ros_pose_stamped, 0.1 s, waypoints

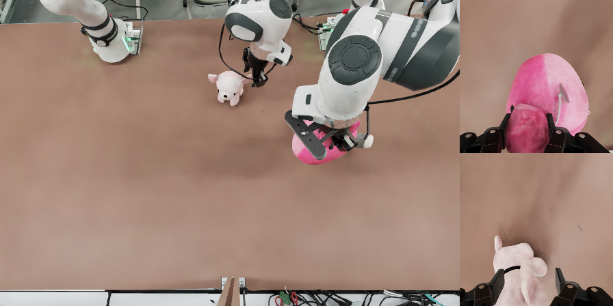R 250 82 147, -6 -18 -98, 90 41 -13, 66. L 593 266 378, -8 20 -98, -85 -53 -4, 46. Camera 875 27 1041, -34 -3 -94, 0 100 -3
right_pose: {position: {x: 0.2495, y: 0.0816, z: 0.1475}, orientation: {x: 0.535, y: 0.840, z: -0.091, w: 0.022}}
right_gripper: {position: 0.0657}
left_pose: {position: {x: 0.5927, y: 0.2663, z: 0.3775}, orientation: {x: -0.869, y: 0.482, z: 0.085, w: 0.070}}
left_gripper: {position: 0.0461}

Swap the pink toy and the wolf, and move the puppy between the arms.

right_pose: {position: {x: 0.2484, y: 0.0787, z: 0.1974}, orientation: {x: 0.527, y: 0.845, z: -0.094, w: 0.022}}
right_gripper: {position: 0.0658}
left_pose: {position: {x: 0.5670, y: 0.2347, z: 0.3876}, orientation: {x: -0.919, y: 0.379, z: 0.098, w: 0.042}}
left_gripper: {position: 0.0070}
